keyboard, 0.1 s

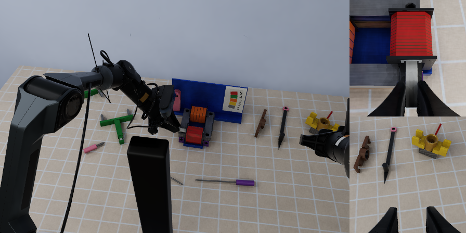R 330 556 434, 17 70 70, 97 0 -23, 25. L 2 711 608, 63 76 -12, -19 1 -98, 10. Camera 766, 0 74 67, 100 0 0

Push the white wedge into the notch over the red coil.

R> x1 L> d3 s1 x10
